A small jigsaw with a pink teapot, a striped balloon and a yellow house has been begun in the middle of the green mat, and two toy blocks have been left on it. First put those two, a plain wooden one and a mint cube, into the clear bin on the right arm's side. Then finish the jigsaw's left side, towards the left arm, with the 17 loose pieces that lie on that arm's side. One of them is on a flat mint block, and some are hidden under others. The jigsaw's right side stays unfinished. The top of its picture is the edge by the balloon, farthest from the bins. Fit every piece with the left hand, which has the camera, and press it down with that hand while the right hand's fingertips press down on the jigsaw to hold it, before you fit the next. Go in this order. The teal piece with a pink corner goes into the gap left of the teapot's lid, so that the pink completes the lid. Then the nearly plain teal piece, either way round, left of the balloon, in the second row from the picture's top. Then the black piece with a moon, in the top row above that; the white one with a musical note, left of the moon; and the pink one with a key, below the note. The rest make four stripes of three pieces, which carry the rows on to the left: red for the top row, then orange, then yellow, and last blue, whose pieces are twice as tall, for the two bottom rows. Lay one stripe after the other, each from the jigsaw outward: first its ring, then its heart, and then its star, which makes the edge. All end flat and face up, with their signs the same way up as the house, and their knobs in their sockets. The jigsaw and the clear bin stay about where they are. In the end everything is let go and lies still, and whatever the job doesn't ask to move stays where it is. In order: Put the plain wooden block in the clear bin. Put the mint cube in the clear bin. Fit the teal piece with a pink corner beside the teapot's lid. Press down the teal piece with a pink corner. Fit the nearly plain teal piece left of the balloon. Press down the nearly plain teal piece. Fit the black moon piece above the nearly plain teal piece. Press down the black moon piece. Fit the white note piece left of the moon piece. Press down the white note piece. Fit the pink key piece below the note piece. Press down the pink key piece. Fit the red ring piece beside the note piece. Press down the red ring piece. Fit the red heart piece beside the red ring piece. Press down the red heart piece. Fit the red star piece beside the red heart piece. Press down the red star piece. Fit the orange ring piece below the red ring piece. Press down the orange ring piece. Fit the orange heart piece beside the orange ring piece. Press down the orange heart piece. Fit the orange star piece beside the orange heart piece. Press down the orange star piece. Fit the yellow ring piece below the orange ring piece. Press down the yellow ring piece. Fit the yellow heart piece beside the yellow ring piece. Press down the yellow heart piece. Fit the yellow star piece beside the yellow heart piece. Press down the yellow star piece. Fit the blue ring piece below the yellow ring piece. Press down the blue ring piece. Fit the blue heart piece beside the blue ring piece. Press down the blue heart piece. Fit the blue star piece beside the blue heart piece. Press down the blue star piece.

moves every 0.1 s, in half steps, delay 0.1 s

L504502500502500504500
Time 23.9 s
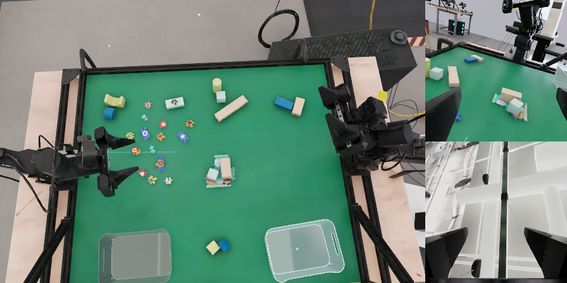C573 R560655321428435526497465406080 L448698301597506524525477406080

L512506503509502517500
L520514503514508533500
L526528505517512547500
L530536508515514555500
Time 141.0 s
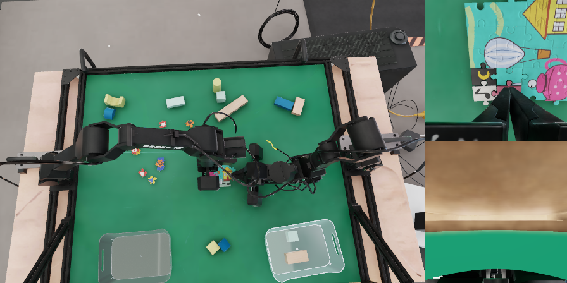C573 R511740295409542506493500400000 L494741304499600501506501400000

R506512502 L496512500
R506510502 L496510500
R508512498 L496508500
R506512500 L498508500
R506510500 L496510500
R506512502 L496510500
R508512502 L496508500
R506510500 L496508500
R506510500 L496510500
R506512500 L496510500
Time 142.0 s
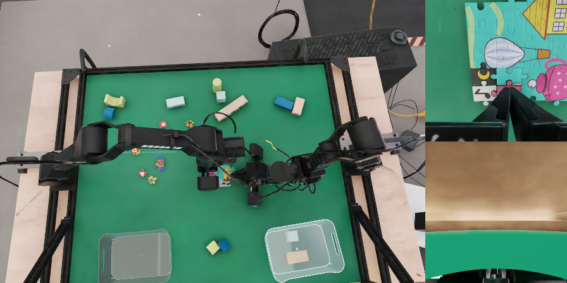C573 R511740295410542506493500400000 L494741304500600501506501400000

R508512502 L496510500
R508512500 L496510500
R506512498 L496508500
R506512500 L498498500
R506510502 L502488500
R508512502 L500480500500498502533
R508512500 L496470498500498500533
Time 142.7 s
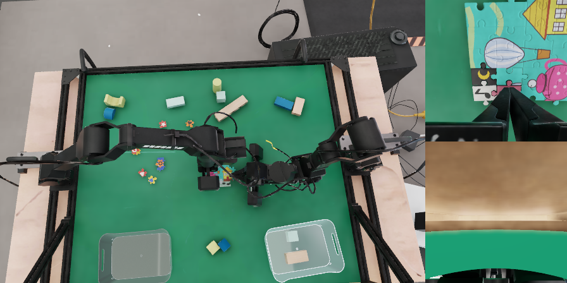C573 R511740295410542506493500400000 L494741304498600501506501400004

R506512500 L496480500500500498525
R506512500 L500492500500500498506
R506510502
R508512502
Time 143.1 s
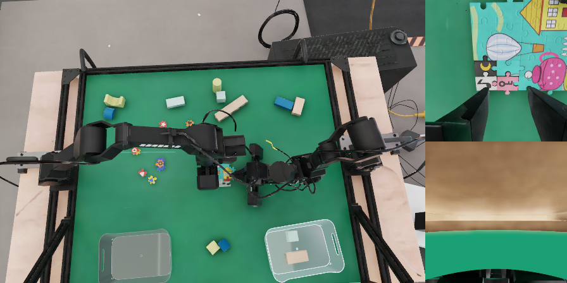C573 R511740295409542506493500400000 L493737304499600501506501400032

R508512500
R506512500
R506510500
R508512500
R506512502
R506510500 L496498502
R506510500 L485496509500494500500
R506512500 L473494517500488502500
R506512502 L463492524500482500500
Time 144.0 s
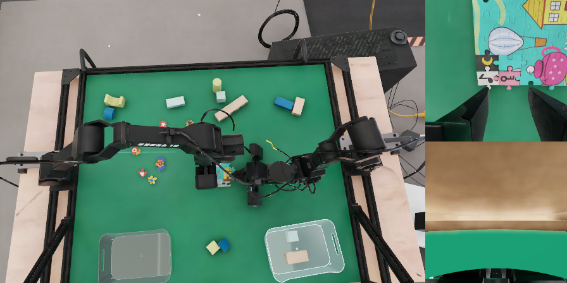C573 R511740295410542506493500400000 L492737304499600501508501400032

R508512500 L448490529500476500500
R506510502 L434490534500472500500
R506512500 L424492534500470500500
R506510502 L414496531500468500500
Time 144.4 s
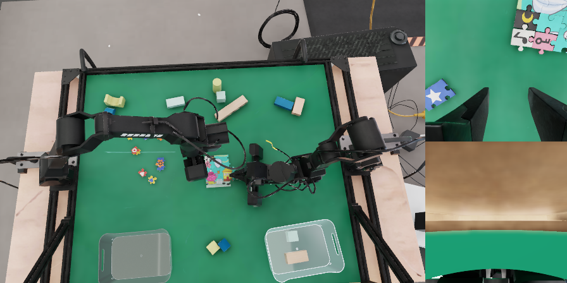C573 R511740295409542506493500400000 L480734310499600500525501403032

R506510500 L406498527500468500500
R506512500 L401504523500466500500
R506512500 L401508517500466500500
R508512502 L399514511500466500500
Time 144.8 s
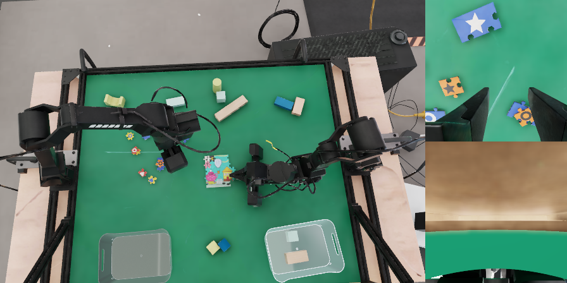C573 R511740295409542506493500400000 L462734316499600500546501411032

R508514502 L405516507500468498500
R506512500 L412518501500472500500
R506510500 L422520498500476500500
R508512502 L436518495500480500500
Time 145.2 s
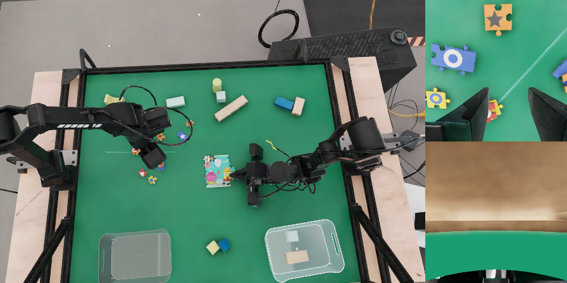C573 R511740295409542506493500400000 L443737316499600500564501423032

R506512502 L454514497500484500500
R506510500 L474508499500490500500
R506510500 L490504499
R508512500
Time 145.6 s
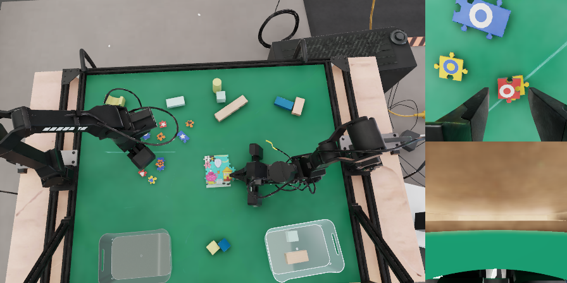C573 R511740295409542506493500400000 L435739316499600500571501429032

R506512500
R506512500
R506510502
R508512502
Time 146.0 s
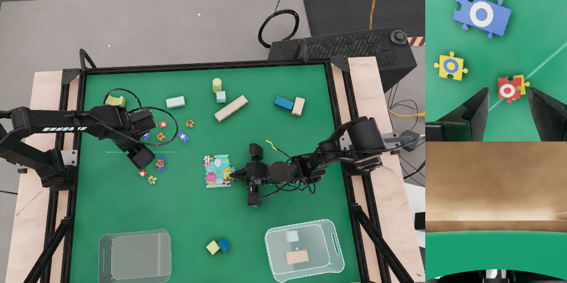C573 R511740295409542506493500400000 L435739316499600500571501429032

R508512500
R506512500
R506510502
R508512500 L500502500500500500494
R508512500 L500506500500500500494
R506512500 L500510500
R506512502 L502512500
R506510502 L502512500
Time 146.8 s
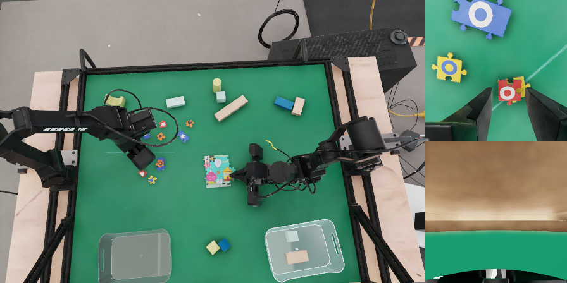C573 R511740295409542506493500400000 L435740316499600500571500429027

R508512500 L500508500
R508512500
R506512500
R506510502
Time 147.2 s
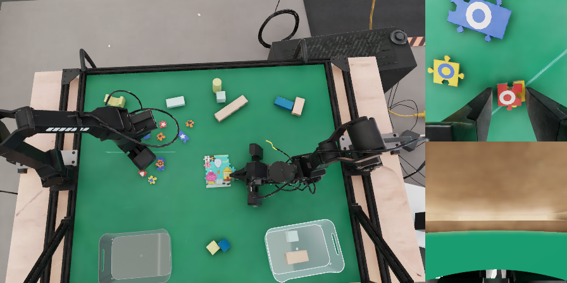C573 R511740295409542506493500400000 L435741316500600500571500429027

R506510500
R508512498
R508512500
R506510502
R506512500
R506512500 L500500500500498500486
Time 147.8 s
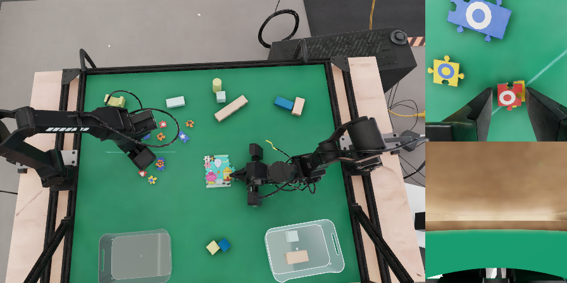C573 R511740295410542506493500400000 L435741316500600500571500429027

R506510500 L500500500500498500486
R506510500 L500500500500500500491
R506512502 L498500500500500500495
R506510502 L500500500500500500495
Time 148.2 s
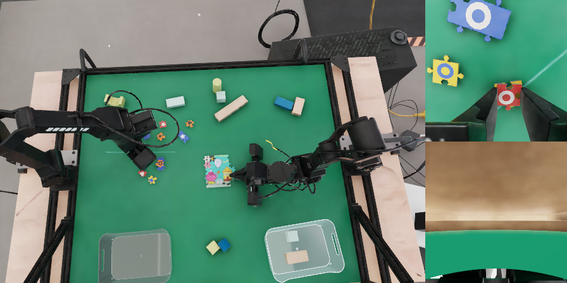C573 R511740295409542506493500400000 L435741316500600500571500430019

R508512502 L498500500500500500495
R506510498 L500486500500500500505
R506512500 L498474498
R506510500 L502478500
R508512502 L500492500
R506510502
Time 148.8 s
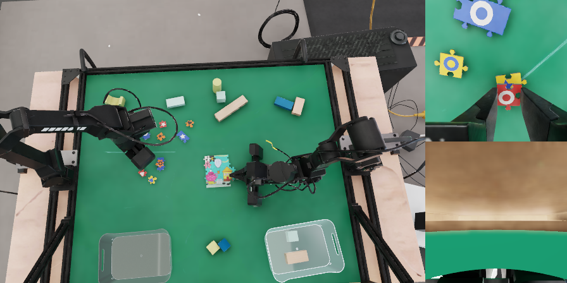C573 R511740295409542506493500400000 L435738316499600500571500430019

R506512502
R506510500
R506510500
R506512498
R506512500
R508512500 L506498502500502500500
R508512502 L520494503500508500500
R506512502 L542490504500514500500
R506512502 L560486505500522500500
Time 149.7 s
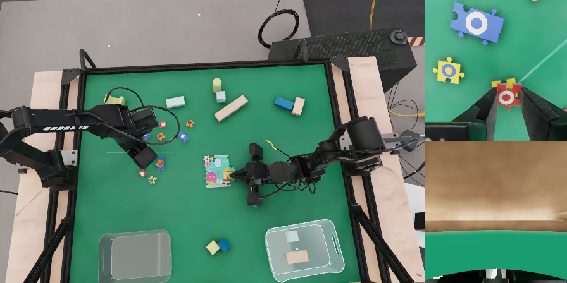C573 R511740295409542506493500400000 L438737316500600500569500428019

R506510500 L576486504500528500500
R508512500 L588486501500532500500
R508512500 L598490497500536500500
R506512502 L604492494502538500500
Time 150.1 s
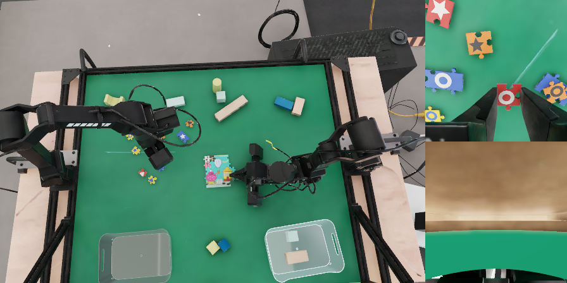C573 R511740295409542506493500400000 L454735317500600500554500416019

R506512502 L603498488500538500500
R506510500 L599504479500538500500
R508512500 L591512477500538500500
R508512500 L584516475502536500500
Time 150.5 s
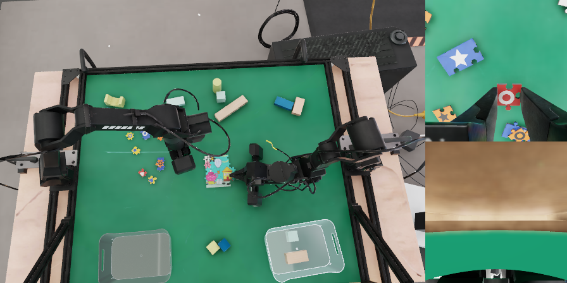C573 R511740295409542506493500400000 L474735314500600500530501405019

R506510500 L571514476500530500500
R506512500 L557514477500524502500
R506512502 L541512482500518502500
R506510500 L523510487500512500500
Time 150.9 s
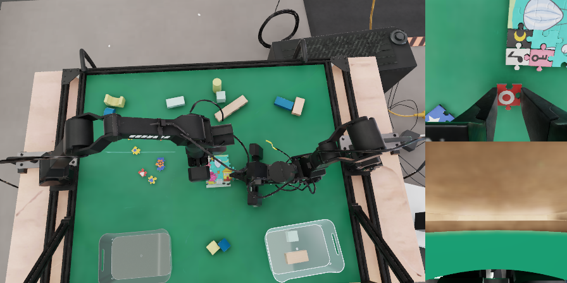C573 R511740295409542506493500400000 L487738309499600501511501401019

R508512500 L508506494
R508512500
R506510500
R506512500
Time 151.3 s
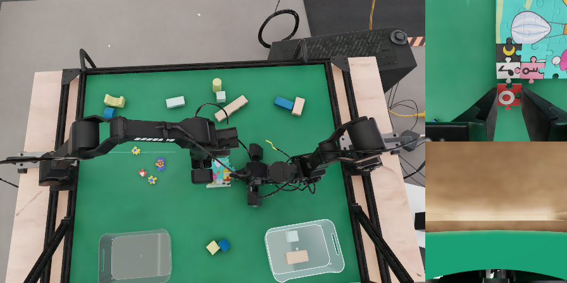C573 R511740295409542506493500400000 L489739308499600501507501400019

R506510500
R506512502
R506510500
R506510500
R506510500
R506510500
R506510500
R506512502
R506512502 L500504500
R506512502 L500508500
R508512500 L500508500
R506510498 L500506498
R506512502
R506510502
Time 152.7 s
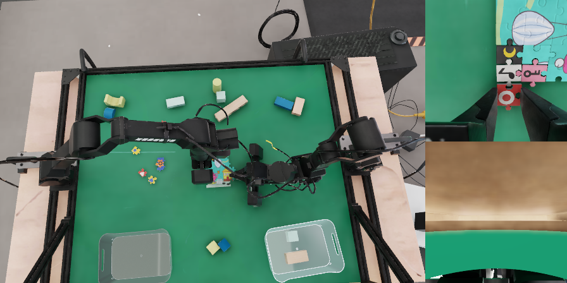C573 R511740295410542506493500400000 L489741308499600501507501400019

R508512502
R506512500
R506512500
R506512500
R508512502
R508512500
R506510500
R506512502
R506512502 L500500500500502500514
R508510500 L500500500500500500507
R508512498
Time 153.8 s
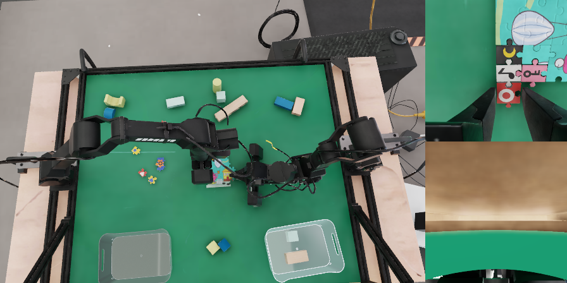C573 R511740295409542506493500400000 L489741308499600501507501400025

R506512500
R506510500
R506510500
R508512500
R508512500 L498496500
R506512502 L498494502
R506510502 L500494500500500500474
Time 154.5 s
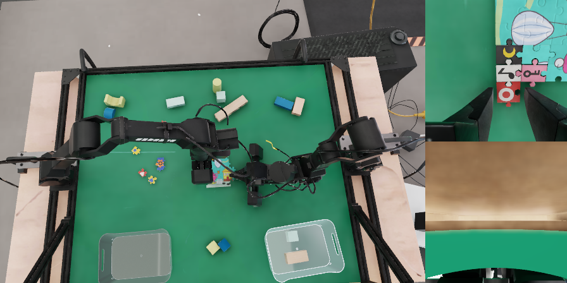C573 R511740295410542506493500400000 L489740308499600501507501400026

R506512502 L500498500500500500474
R506512502 L500502500500502500486
R506510500 L498508500
R506510500 L498508500
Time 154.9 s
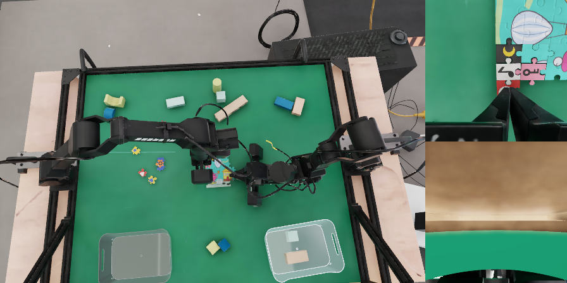C573 R511740295409542506493500400000 L489740308499600501506501400000

R506512500 L498510500
R508512502 L496510500
R506512502 L496512500
R506510502 L496510500
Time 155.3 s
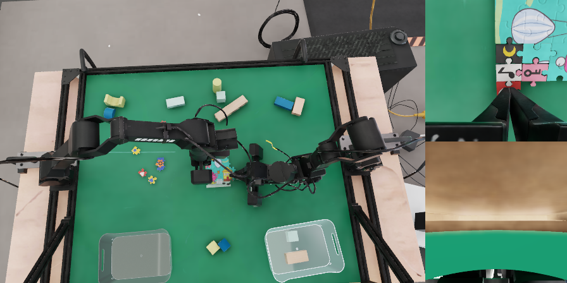C573 R511740295409542506493500400000 L489741308500600501506501400000

R506510500 L496510500
R506512500 L498508500
R506512500 L496508500
R508512502 L496508500
R508512500 L496508500
R506512500 L496506498
R506512500 L496508500
R506510500 L498508500
R508512502 L496508500
R506512502 L498498500
R506512500 L502488500
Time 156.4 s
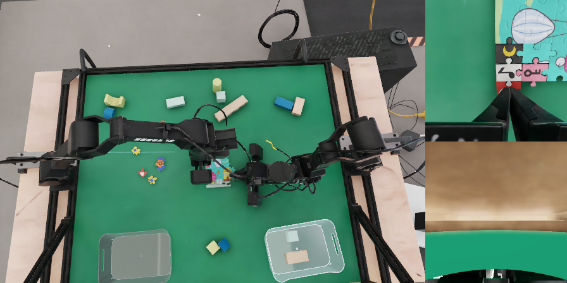C573 R511740295409542506493500400000 L489741308500600501506501400000

R506510498 L500480500500500502538
R508512500 L496470500500500500538
R508512502 L494482500500500500529
R506510502 L498492500500500500509
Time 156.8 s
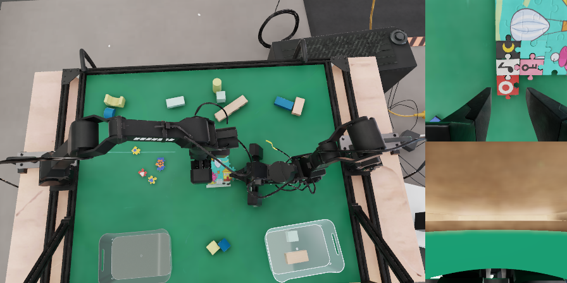C573 R511740295409542506493500400000 L489738308499600501506501400033

R506510500
R506512498
R506512500
R506510500
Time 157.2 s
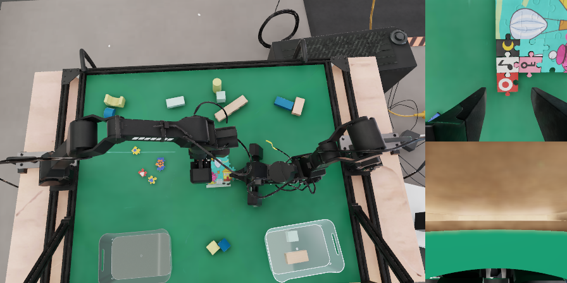C573 R511740295409542506493500400000 L489737308499600501506501400037

R506510502
R508512500
R506512502 L496500500500498500500
R506512500 L486496495500492500500
R506510502 L470494490500484500500
R506510500 L455492486500476500500
R508514500 L441494481500470500500
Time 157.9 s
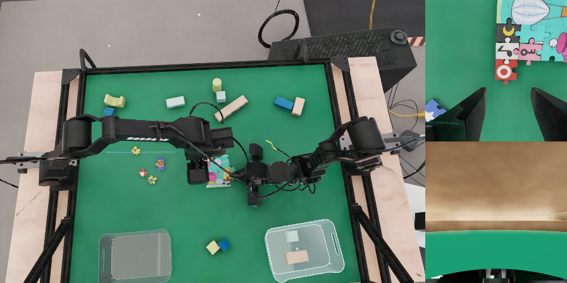C573 R511740295409542506493500400000 L486737308499600500511501401037

R506510500 L429494478500466500500
R506510502 L417496477500464500500
R506512502 L411500477498462500500
R506510500 L407506479498460500500
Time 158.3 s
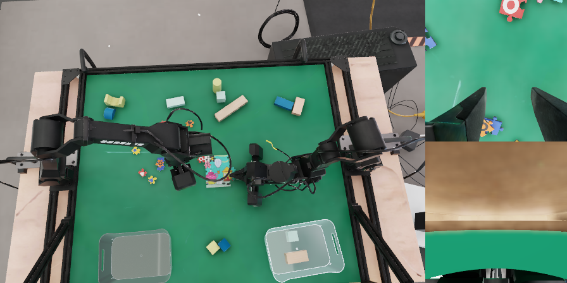C573 R511740295409542506493500400000 L470735303499600500536501407037

R506512500 L407510479500462500500
R508512500 L411514481500464500500
R508512500 L419518486500468500500
R506510500 L431516488498472500500
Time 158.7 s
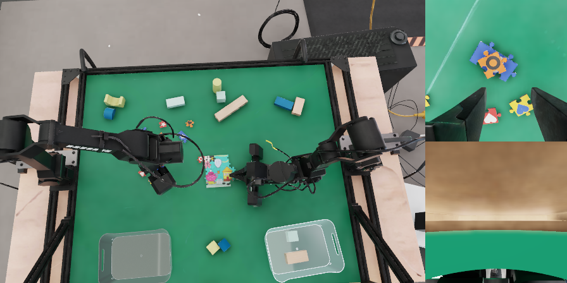C573 R511740295409542506493500400000 L452737299499600500559501419037

R506512502 L448512491500480500500
R508512502 L470508494500488500500
R506512502 L488504499
R506510502
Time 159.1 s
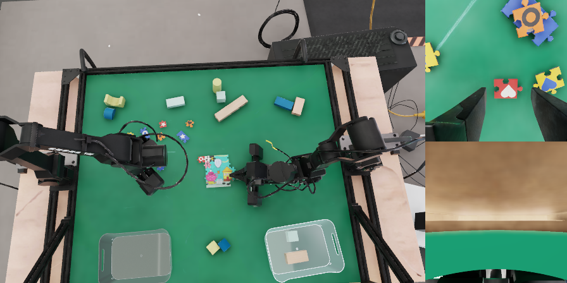C573 R511740295409542506493500400000 L443739297499600500569501428037

R506512502
R508512500
R508512500
R506512500
R506512500
R506510500
R508512500
R508512500 L498506498500500500494
R506510500 L498508498500502500494
R506512502 L500510498
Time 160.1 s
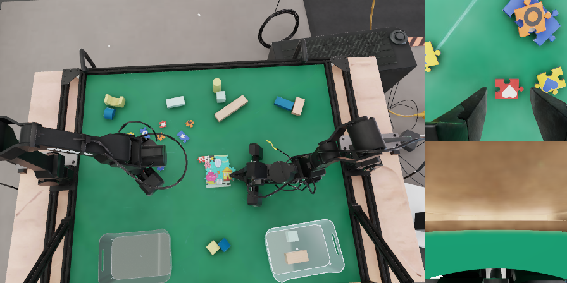C573 R511740295409542506493500400000 L442739297500600500569500428034

R506512500 L500510500
R508512500 L498510500
R508512500 L498510498
R506510502 L500510498
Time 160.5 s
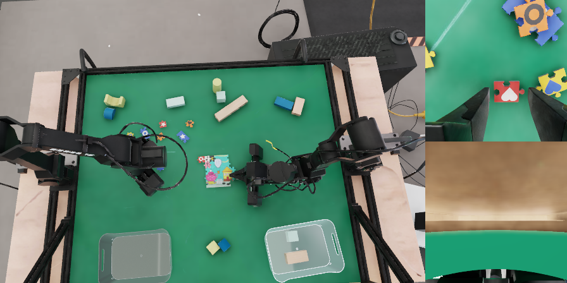C573 R511740295409542506493500400000 L442741297500600500569500427032

R506512502 L500508498
R506512500
R508510500
R508512500 L498504500
R506512502
R506510502
R506510500
R508512500
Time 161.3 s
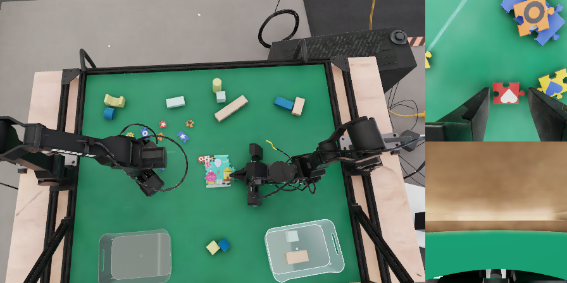C573 R511740295409542506493500400000 L442742297500600500568500427032

R506512500
R506510502
R506510502 L498502500
R506512500 L500498500
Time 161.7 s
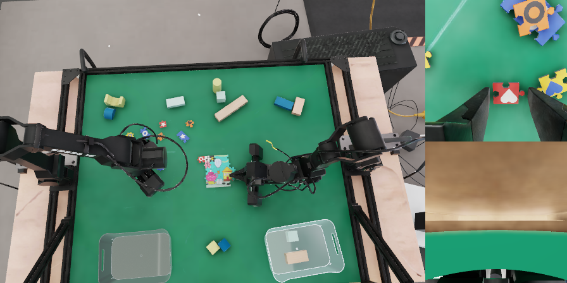C573 R511740295409542506493500400000 L442742297500600500568500427032

R506512500 L500500500500498500488
R506512500 L500500500500498500488
R508512500 L500500500500500500492
R508512500
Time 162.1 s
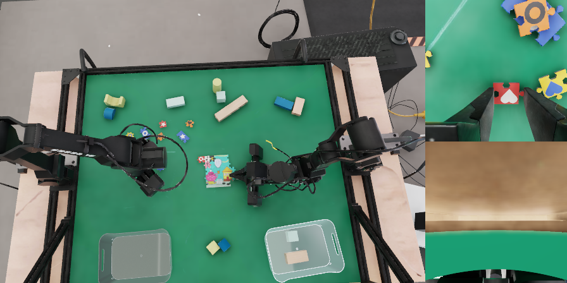C573 R511740295409542506493500400000 L442742297500600500569500428024

R506510502
R506512500
R506510500 L498484500502516500506
R506510500 L500468500502532500500
R506512500 L502476500502566498500
R508512500 L502492502502590498500
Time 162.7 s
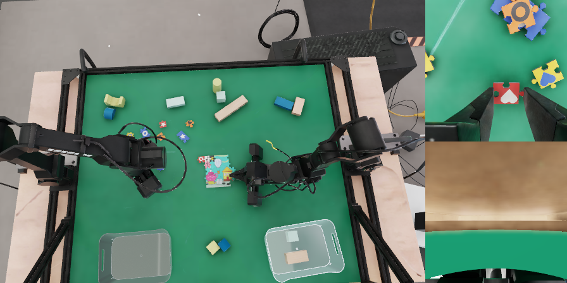C573 R511740295409542506493500400000 L442739297500600500557500418024

R508512500 L502500500502604500500
R506510500 L500500500502604500500
R506510502 L500500500502602500500
R506510502 L500500500502602498500
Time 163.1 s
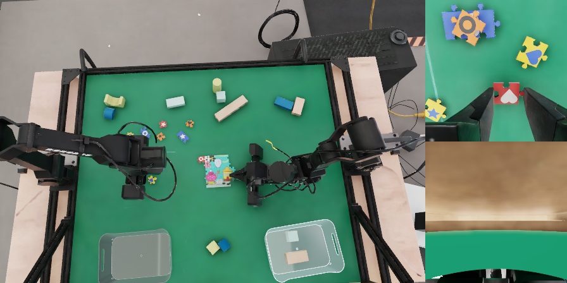C573 R511740295410542506493500400000 L442738297500600501491501400024

R508512500 L500498500502604498500
R506512500 L500500500504602500500
R506512500 L502500500502562500500
R506510502 L500498502500520500500
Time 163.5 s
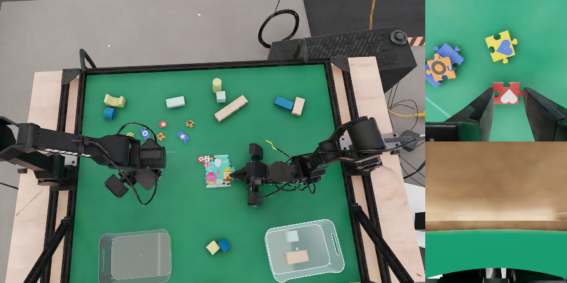C573 R511740295410542506493500400000 L442738297501600501429501429024

R508512502
R506512500
R506512500
R506510500
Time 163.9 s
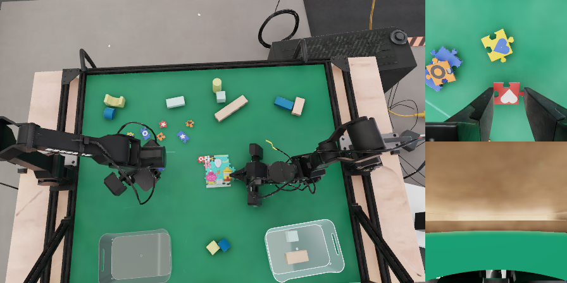C573 R511740295409542506493500400000 L442738297500600501427501431024

R508512502
R508512500
R506512500
R506512500
R506510502 L508500500500504500500
R506510500 L526496505502512500500
R506510500 L553490511502522500500
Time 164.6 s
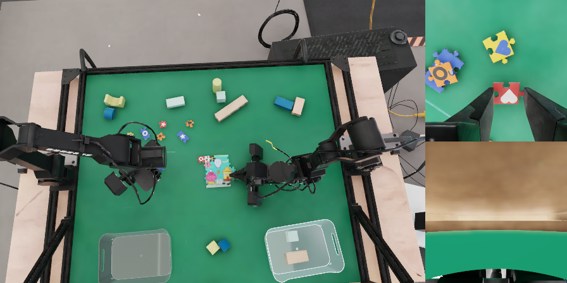C573 R511740295409542506493500400000 L443738297500600501426501433024

R506512500 L575488516502534500500
R506510502 L591488521500540500500
R508512500 L599494523500546500500
R506512500 L601500528502548498500
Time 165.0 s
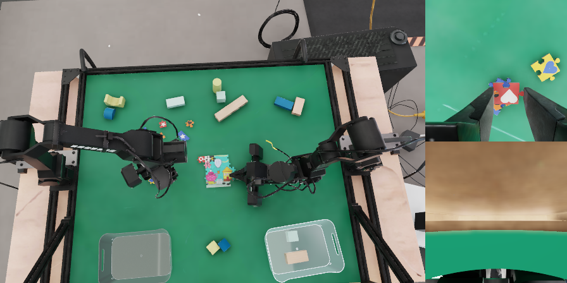C573 R511740295409542506493500400000 L459736301500600501412501452024

R506510500 L597506529502548498500
R506510502 L587510529500544500500
R508512500 L573512528500538500500
R506510500 L555512521500528500500
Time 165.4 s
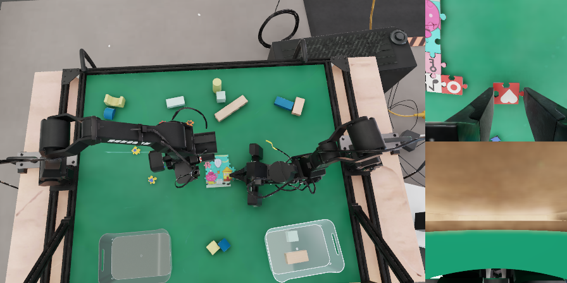C573 R511740295410542506493500400000 L477738306501600501402501483024

R506512502 L533508512500518500500
R506512500 L512504505502508500500
R508512498 L502502500
R508512500
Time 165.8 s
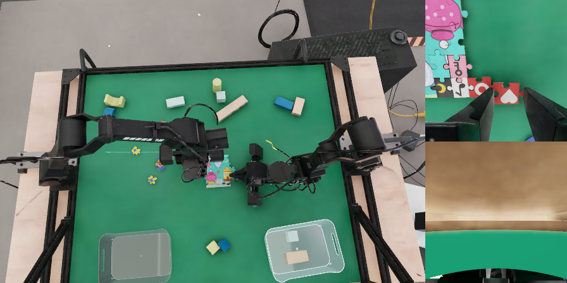C573 R511740295410542506493500400000 L483739308500600501400500494024

R506510500
R506512502
R508512500
R508512502
R508512500
R506512502
R506512500
R506510502 L500504500
R508512500 L500508500
R506510502 L500510502
R506512500 L500510502
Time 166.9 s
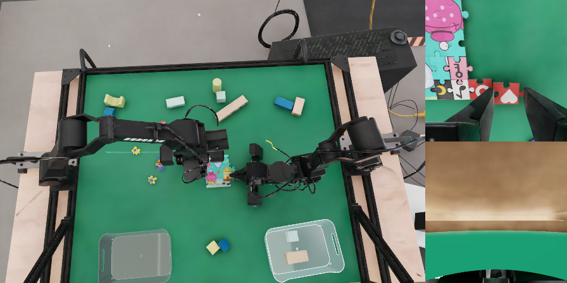C573 R511740295409542506493500400000 L483740308501600501400501494024

R506512502 L500506500
R506510500
R508512500
R508512500
